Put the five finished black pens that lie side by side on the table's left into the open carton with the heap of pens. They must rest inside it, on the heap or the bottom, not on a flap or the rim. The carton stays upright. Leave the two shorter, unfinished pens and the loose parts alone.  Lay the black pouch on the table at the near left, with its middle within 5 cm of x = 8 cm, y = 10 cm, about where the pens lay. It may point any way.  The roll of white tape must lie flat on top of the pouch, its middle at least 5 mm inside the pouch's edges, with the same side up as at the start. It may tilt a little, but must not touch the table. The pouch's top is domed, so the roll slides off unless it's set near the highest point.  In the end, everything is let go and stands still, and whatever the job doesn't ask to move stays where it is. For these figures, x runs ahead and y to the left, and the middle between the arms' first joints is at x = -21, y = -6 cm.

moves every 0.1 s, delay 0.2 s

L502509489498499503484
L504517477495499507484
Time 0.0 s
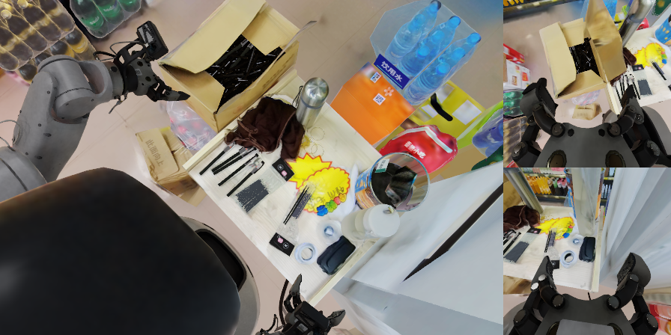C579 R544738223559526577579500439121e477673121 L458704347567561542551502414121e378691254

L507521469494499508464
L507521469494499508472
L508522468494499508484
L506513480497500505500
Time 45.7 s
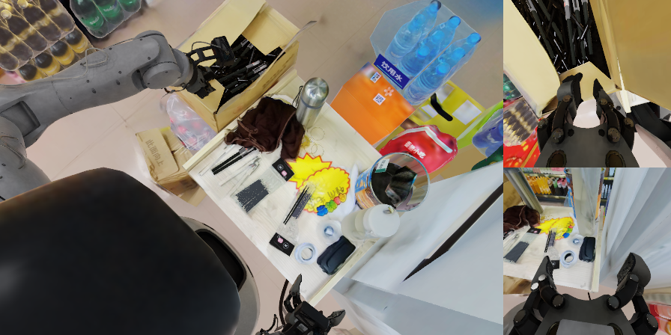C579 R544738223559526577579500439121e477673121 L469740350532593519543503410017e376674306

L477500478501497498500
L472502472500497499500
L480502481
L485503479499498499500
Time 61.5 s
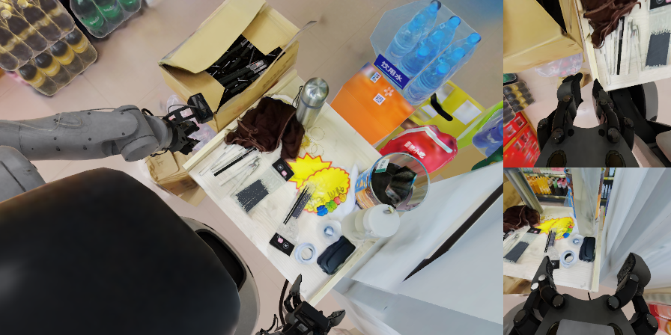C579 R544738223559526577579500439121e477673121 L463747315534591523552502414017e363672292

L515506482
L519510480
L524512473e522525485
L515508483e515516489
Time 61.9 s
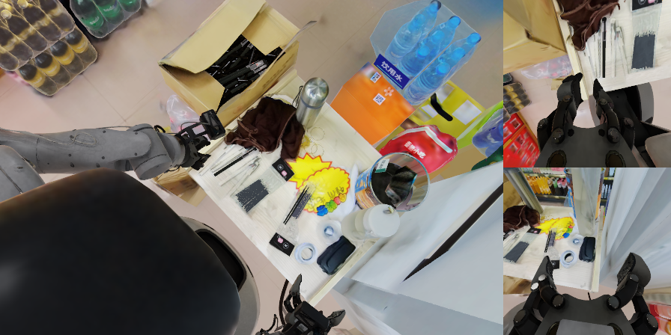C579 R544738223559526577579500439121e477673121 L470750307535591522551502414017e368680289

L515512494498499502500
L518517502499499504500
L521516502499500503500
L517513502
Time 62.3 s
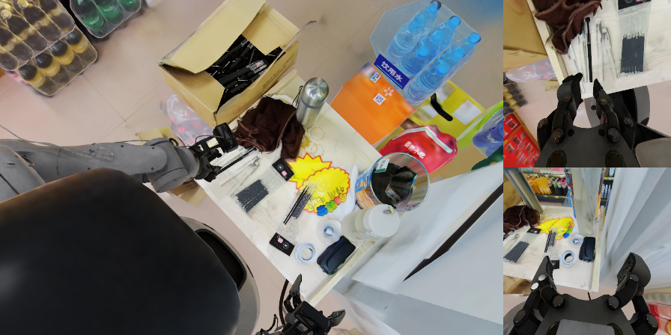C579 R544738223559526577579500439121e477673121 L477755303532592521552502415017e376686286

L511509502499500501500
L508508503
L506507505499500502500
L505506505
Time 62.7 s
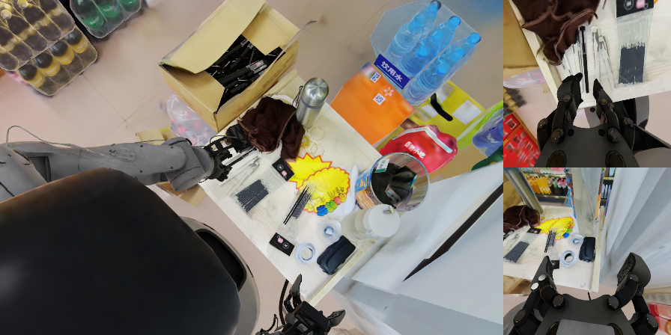C579 R544738223559526577579500439121e477673121 L483759303530593520552501414017e383690286

L505504505
L504505503
L505504503500500501500
L504504503
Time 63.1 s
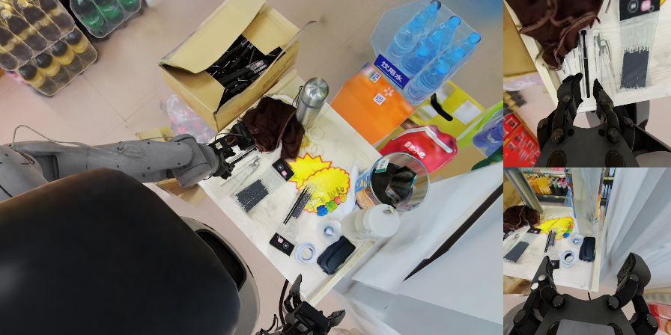C579 R544738223559526577579500439121e477673121 L484762305529594519552502414017e386691287

L504504504499500501500
L502503502
L502501502
L500500501
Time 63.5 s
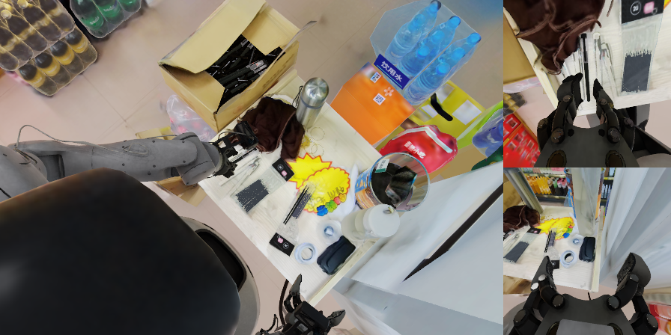C579 R544738223559526577579500439121e477673121 L485763306528594518552501414017e388692287

hold
hold
L500503501
L500505501
L501506501
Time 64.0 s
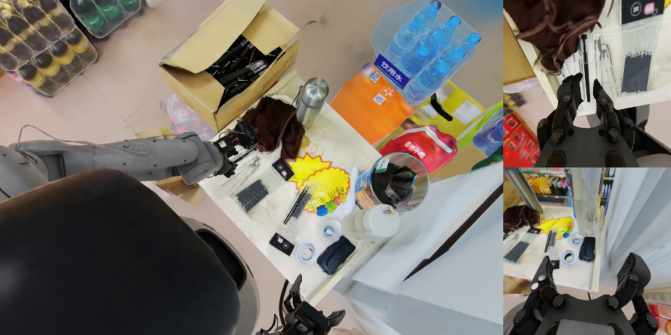C579 R544738223559526577579500439121e477673121 L485763306528594518552501414017e388692287

L501506500
L501506500500501500500
L500506500
L500504500
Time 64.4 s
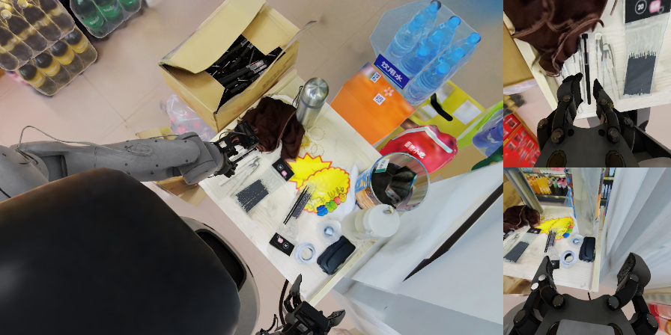C579 R544738223559526577579500439121e477673121 L485766307528594518551501414017e389692287

L500504500
L501505499
L500506499
L501506499
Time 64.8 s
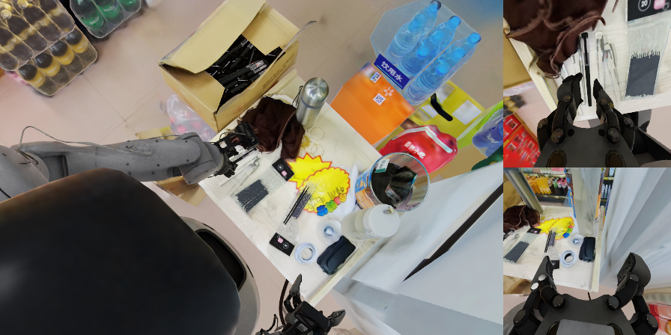C579 R544738223559526577579500439121e477673121 L485768307528594518551501414017e389692287

L500507500
L500507499
L500505499
L501503499
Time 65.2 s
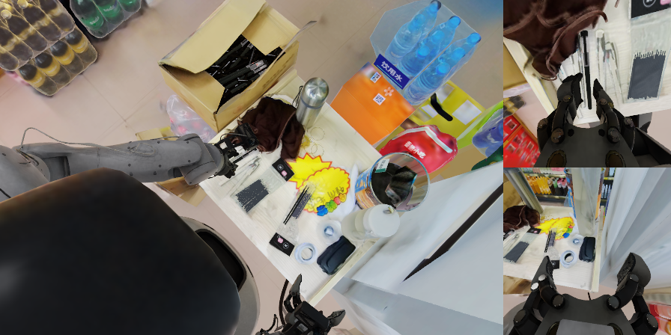C579 R544738223559526577579500439121e477673121 L485770307528594518551501414017e389693286

L501502500500501500494
L501501500500501500494
hold
hold
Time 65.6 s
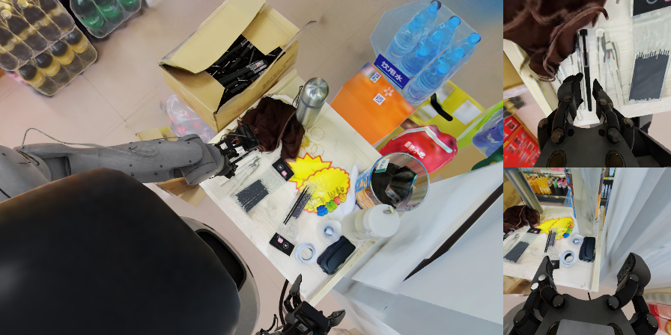C579 R544738223559526577579500439121e477673121 L486771307528594518551501414013e390693286

hold
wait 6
L500500500500500500489
L500500500500500500489
L500500500500500500494
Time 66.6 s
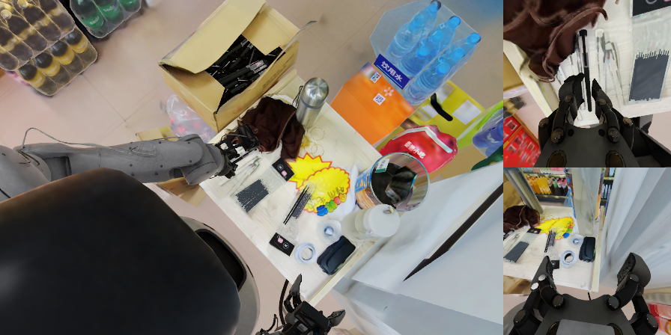C579 R544738223559526577579500439121e477673121 L486771307528594518551501414008e390693286

L500500500500500500494
L500500500500500500494
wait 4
L492495495
L484490490
L473477486500499500494
L467466485500498500494
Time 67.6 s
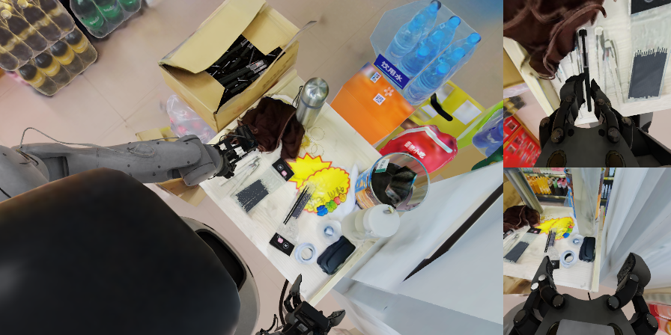C579 R544738223559526577579500439121e477673121 L483769305528594518550501414008e385691286

L463464496499494499494
L460466508497490498494
L464473517497491499494
L471479519498493499494
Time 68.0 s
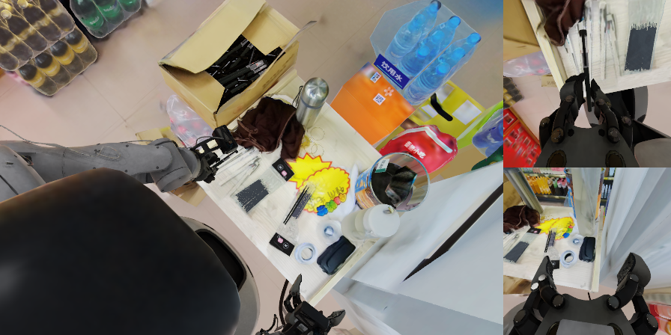C579 R544738223559526577579500439121e477673121 L469755302528594518558498418008e372684285

L474482521499493498494e476481493
L476484525499496499494e480482494
L478486528498498499494
L480487532
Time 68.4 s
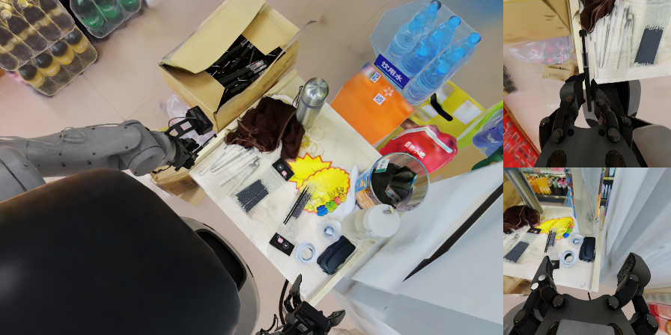C579 R544738223559526577579500439121e477673121 L458748310529594516564494423008e362675285

L485489534499500499494
L489491536499501499494
L491491539500501499494
L502492537499502499494
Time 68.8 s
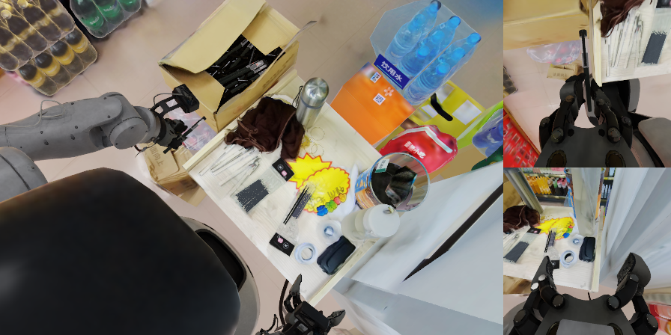C579 R544738223559526577579500439121e477673121 L452743323531594513563490423007e359670288

L512494536
L517494535500502499494
L521496529499503499494
L525497528499502499494
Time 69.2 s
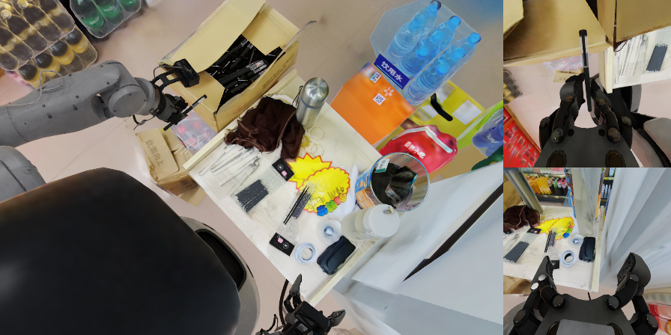C579 R544738223559526577579500439121e477673121 L456741336533594510560487421007e363671295

L528497525
L517497515
L518498514499501499494
L523500519498502500494
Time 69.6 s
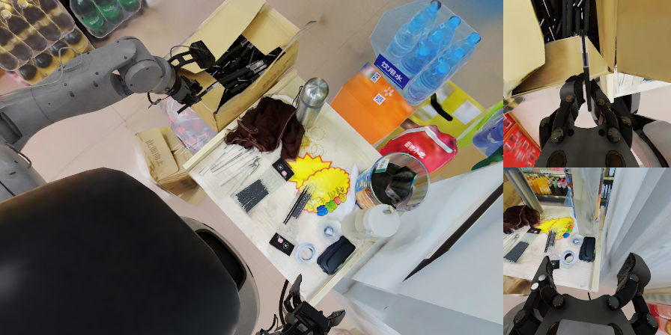C579 R544738223559526577579500439121e477673121 L464739346535593509558486420007e373675302

L528497525499502499494
L518497515
L517498515500501499494
L523500519499502500494
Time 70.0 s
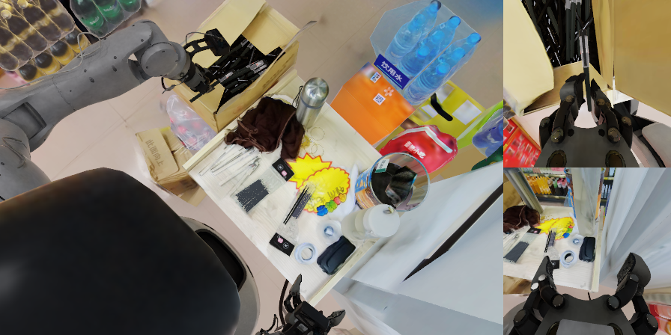C579 R544738223559526577579500439121e477673121 L473739353536593506556484419007e383677308

L528497524499502500494e533497519
L518497514e518494514
L517498516500501499494
L522500520499502499494
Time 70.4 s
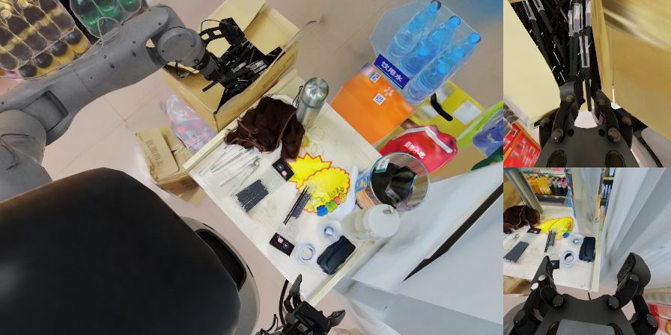C579 R544738223559526577579500439121e477673121 L482739361536593504553483417007e394677313

L528498524
L524509515499501500494
L517519505
L511522500
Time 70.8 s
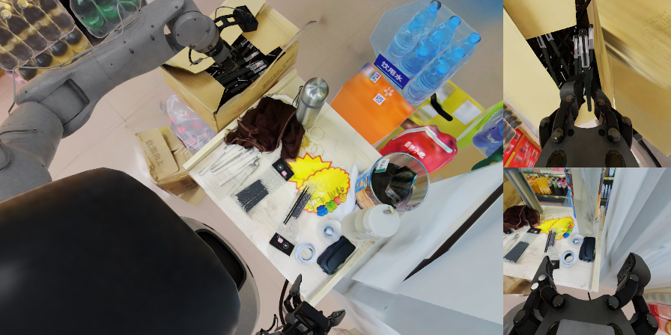C579 R544738223559526577579500439121e477673121 L491740368538593502551481416007e404677316

L509517500
L506511501
L504509499
L502509499
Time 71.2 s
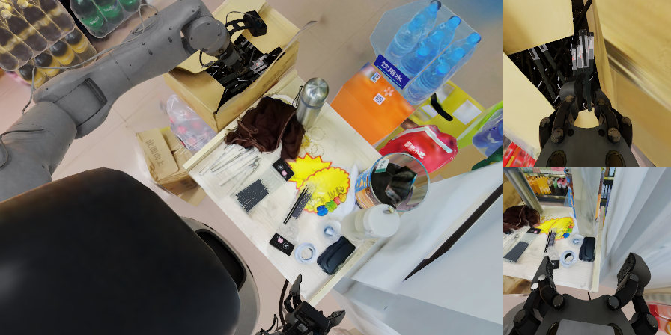C579 R544738223559526577579500439121e477673121 L494748369537593501551481416007e410677316

L502509497
L501507498
L501506498
L501506499
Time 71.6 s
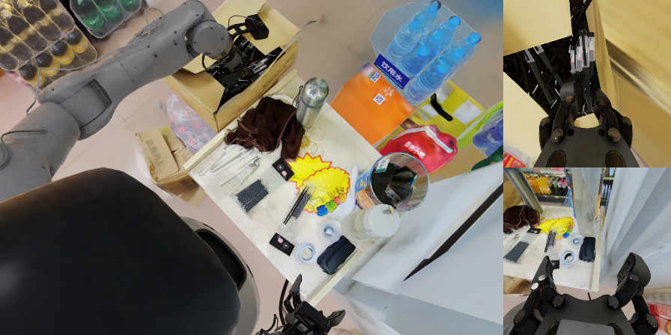C579 R544738223559526577579500439121e477673121 L495751368537593502551481416007e412678316

L501506498
L501506499
L501504499
hold
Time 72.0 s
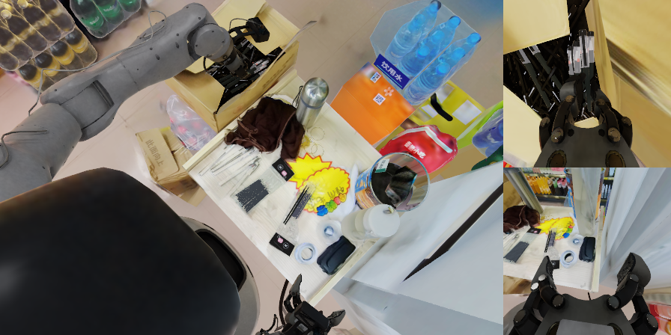C579 R544738223559526577579500439121e477673121 L496753368537593502551481416007e413678315

hold
hold
hold
L500500500500501499514
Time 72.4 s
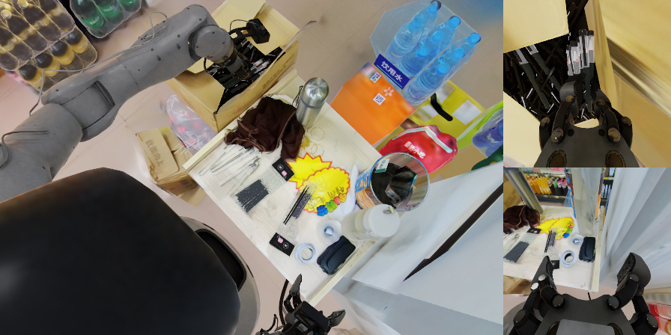C579 R544738223559526577579500439121e477673121 L496753367537593501551481416007e413678315

L500500500500501499511
L499500500500500500508
hold
hold
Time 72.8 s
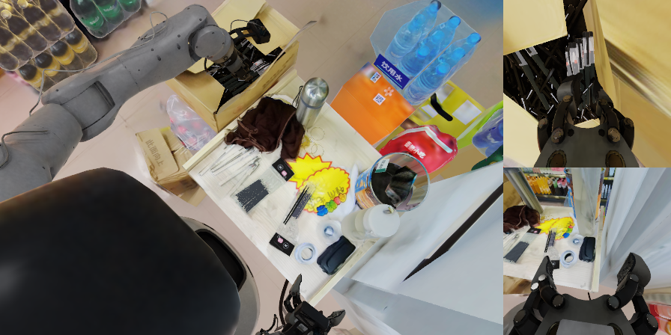C579 R544738223559526577579500439121e477673121 L496753367538593501550481416017e413678315

hold
L497488502
L494476505
L482468503
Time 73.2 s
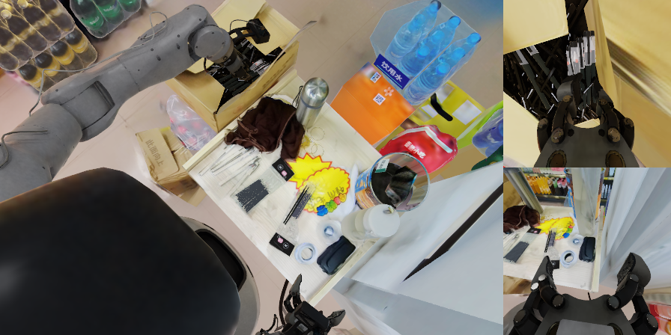C579 R544738223559526577579500439121e477673121 L495752367537593501550481416017e411678316

L469466496501499500500
L463467490504495503540
L464468486507493505540
L469468481509493506540
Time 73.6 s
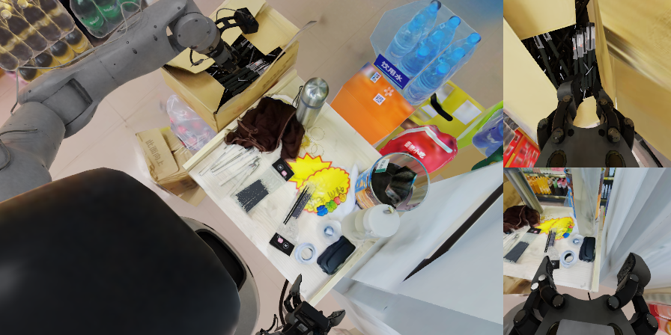C579 R544738223559526577579500439121e477673121 L483736366535594507556485418039e397675315

L470469482510491507540
L478475485508494505540e470479503
L484481489506496503540e478477507
L491491495503498502530
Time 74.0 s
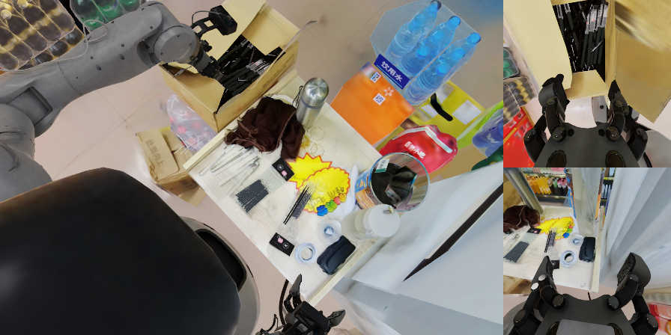C579 R544738223559526577579500439121e477673121 L473726360526594520565498424091e384672314

L498498496501501501516
L500501499500501500506
hold
hold
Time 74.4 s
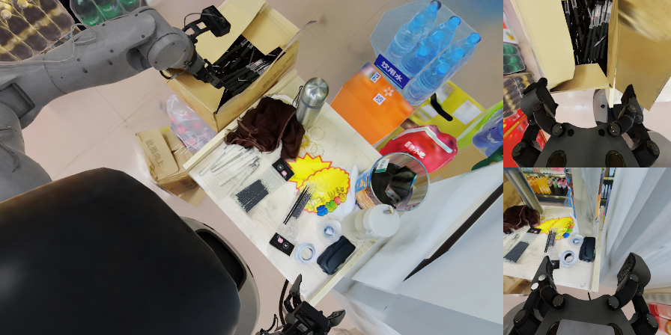C579 R544738223559526577579500439121e477673121 L471723358524594523566501425120e380667315

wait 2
R500503502496502503500
R500507504493503506500
R499507507490504508490
R500510508487505510490
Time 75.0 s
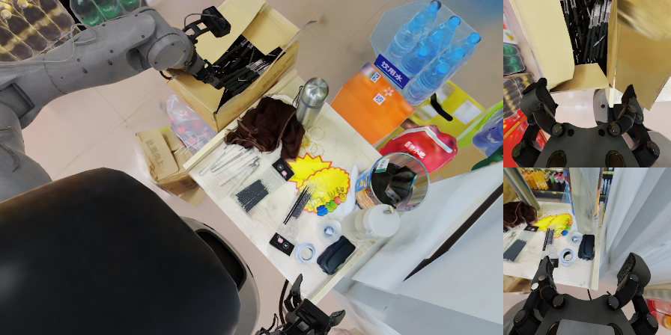C579 R544740223559533574578500437121e477674122 L471723358524594523566501425120e380667315

R500507511488505510487
R500506511488506509492
R500507511488506510490
R501507512488506510493
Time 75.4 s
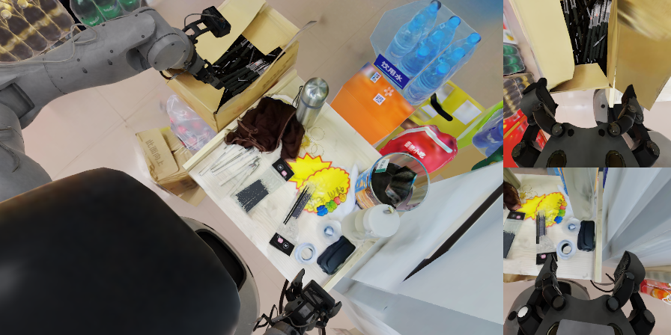C579 R544746225558557559573497431106e477678125 L471723358524594523566501425120e380667315

R502506511488506509490
R501506512489505510493
R502506513489505510490
R503506513488506509493
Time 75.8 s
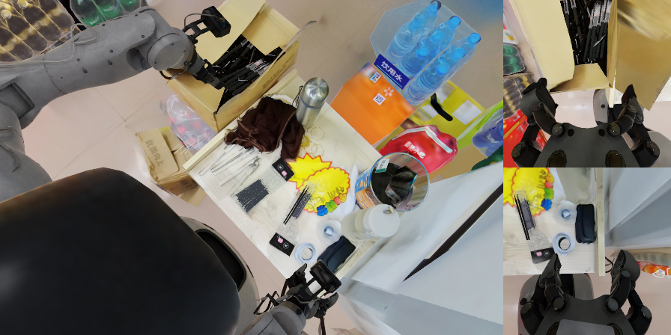C579 R543752228551576540567493426094e479687134 L471723358524594523566501425120e380667315

R502508513488506510490
R502508512489505509493
R504503510494503505500
R502503508495503504493
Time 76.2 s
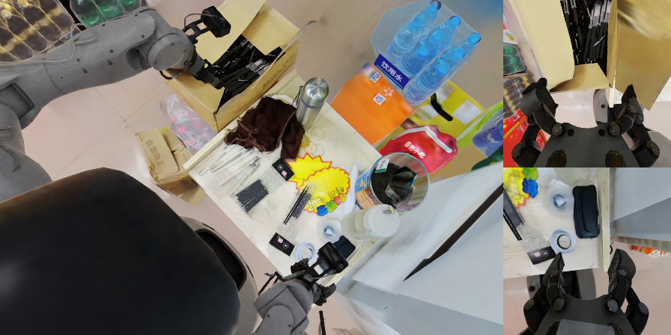C579 R543756231542589519562487423082e484696146 L471723358524594523566501425120e380667315

R500506505493503505493
R500505507493503505500
R501504506494503505500
R501504507495502505500e496506527
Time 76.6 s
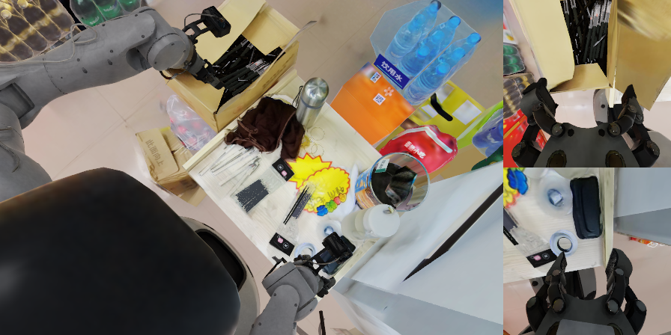C579 R543758232536593509560484422075e487700156 L471723358524594523566501425120e380667315

R501505506494502504500e492506529
R499504505496503504500
R500501504
R502500501e496500504
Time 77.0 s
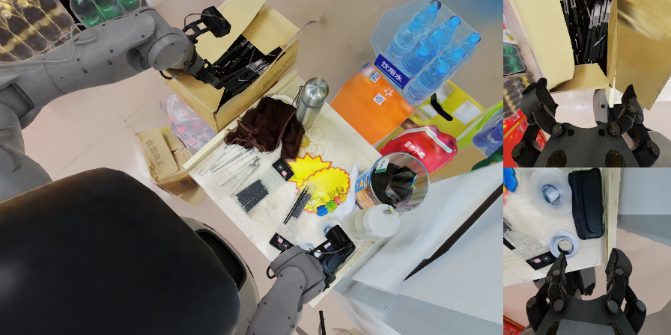C579 R543760234530595500559482421075e487703164 L471723358524594523566501425120e380667315

hold
hold
hold
hold
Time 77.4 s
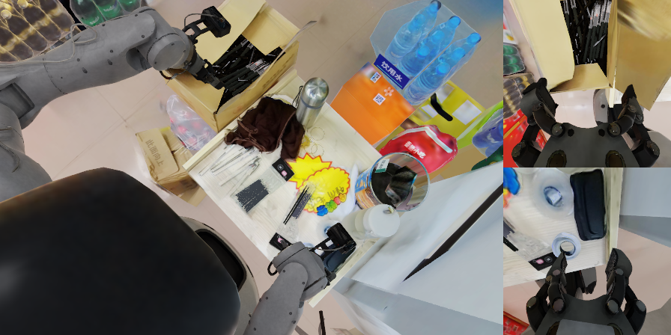C579 R544760235530595500559482421075e486703166 L471723358524594523566501425120e380667315

R502506498
R505511497
R503515497
R501515498e486499508
R497510494e480497505
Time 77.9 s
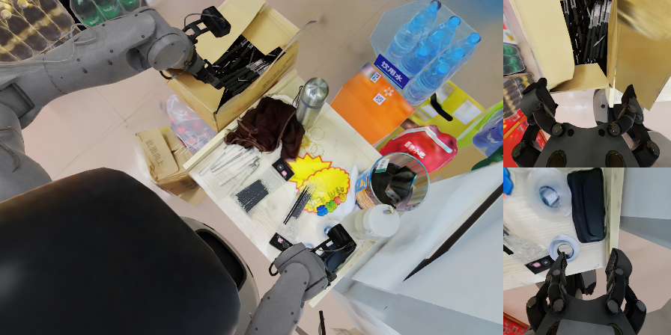C579 R545763234530595500559481421075e485703166 L471723358524594523566501425120e380667315

R491506490
R491502487
R491500487
R494492491e484495498
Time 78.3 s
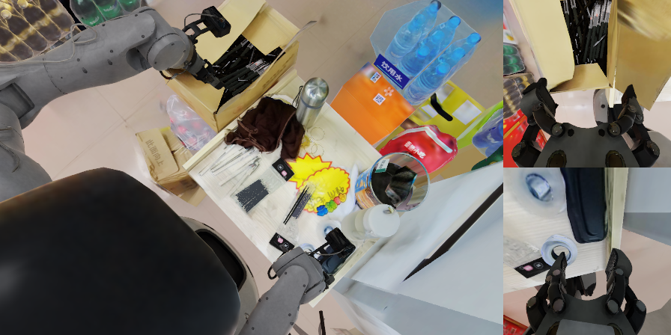C579 R543766231530595500559481421075e480702166 L471723358524594523566501425120e380667315

R497484497e483496505
R505486508504501500500
R512492514506500499500
R516494513505500498500
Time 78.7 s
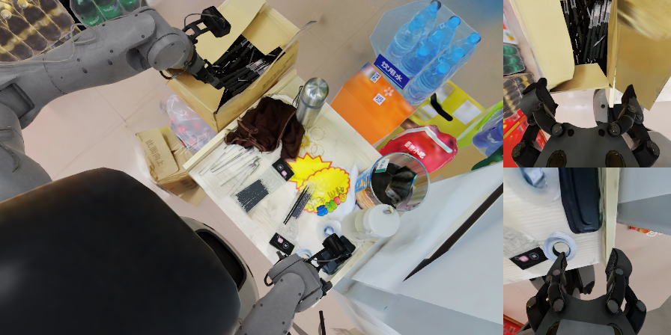C579 R542762230530595501559483421075e476701166 L471723358524594523566501425120e380667315

R512495510504500499500e496501513
R510498508503500499500e493500514
R507500508503501500500
R506500507
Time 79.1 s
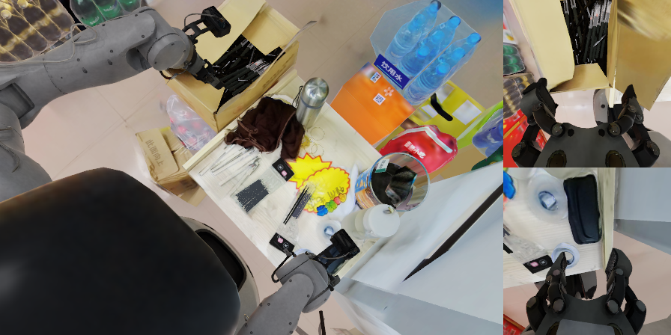C579 R547761234532594507559486420075e476701169 L471723358524594523566501425120e380667315

R506499506502500500500
R506499506503499500500
R506500505
R507500505502500499500e498500507
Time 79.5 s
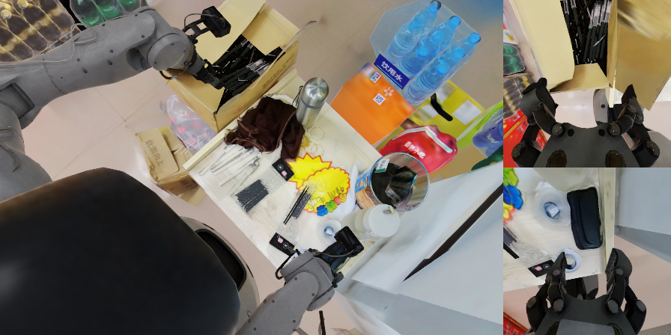C579 R549761236532594510559489420075e476701171 L471723358524594523566501425120e380667315

R504499504e496499506
hold
hold
hold
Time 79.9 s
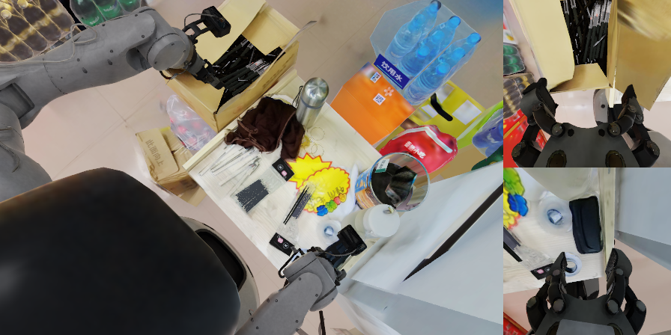C579 R551761237532594512559490420075e476701173 L471723358524594523566501425120e380667315

hold
R501504501
R501507502
R500510502
R500506502
R499507501
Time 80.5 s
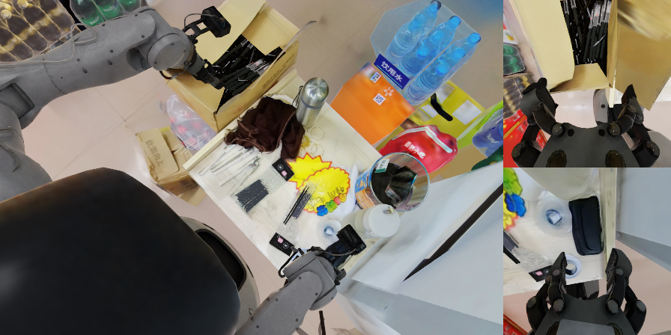C579 R551763238533594512560489420075e476701173 L471723358524594523566501425120e380667315

R500509501
R499506500
R500505501
R500507501
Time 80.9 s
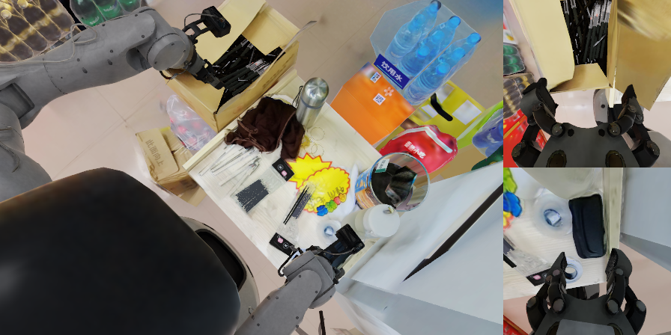C579 R551766237532594512560489420075e476702173 L471723358524594523566501425120e380667315

R499508501
R499506500
R498505500
R498504501
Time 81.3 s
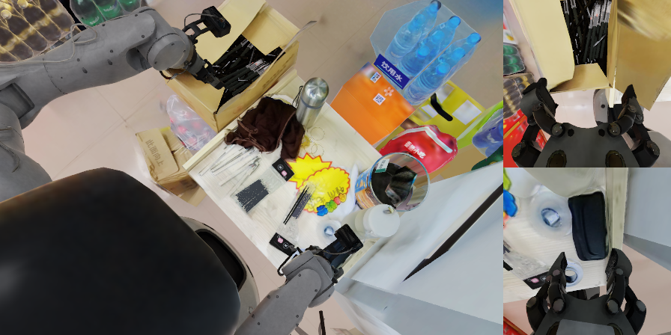C579 R551768238533594512560489420075e476702173 L471723358524594523566501425120e380667315

R495503502
R492501505
R490501506
R490501506e501500497
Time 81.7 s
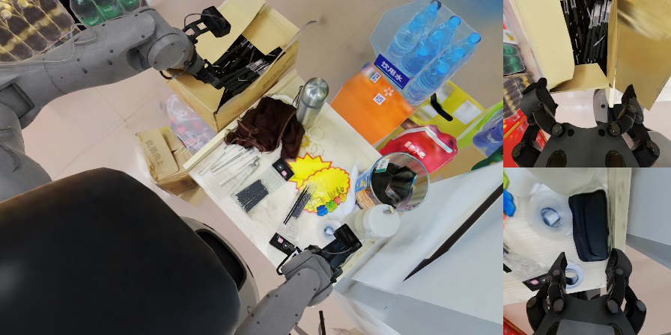C579 R550769239533594512559489420075e476701173 L471723358524594523566501425120e380667315

R490501506e502500497
R491501505
R494501503
R499498501
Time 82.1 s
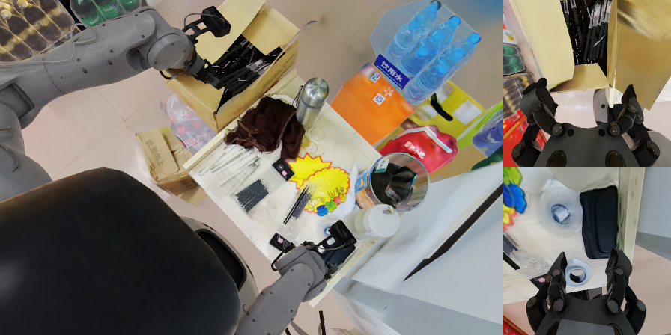C579 R546769241533594512559490420075e476701173 L471723358524594523566501425120e380667315

R502495500
R506494500
R507496499
R506497498
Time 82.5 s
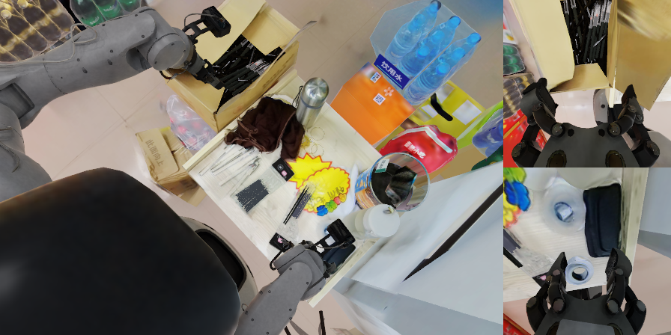C579 R546768241532594512559490420075e476701173 L471723358524594523566501425120e380667315

R503498499
R502499500
hold
hold
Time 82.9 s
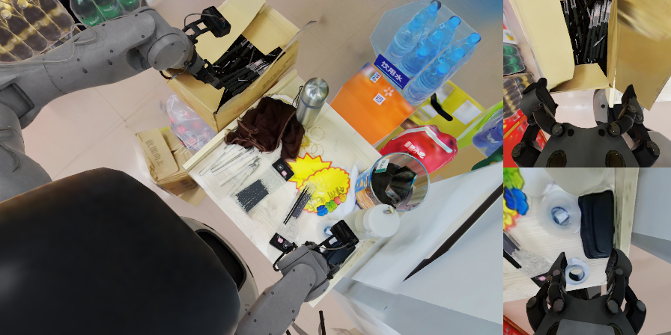C579 R548767240533594512559489420075e476702173 L471723358524594523566501425120e380667315

R496487496
R493475491
R499482494
R504496497
R506501498
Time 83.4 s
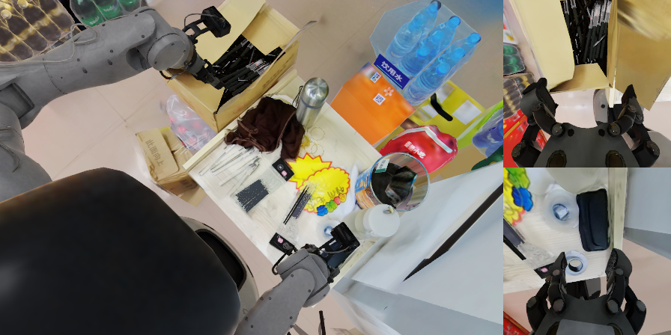C579 R547761238533594512559490420075e476701172 L471723358524594523566501425120e380667315

R507501499
R507501499
R507501498
R505500499
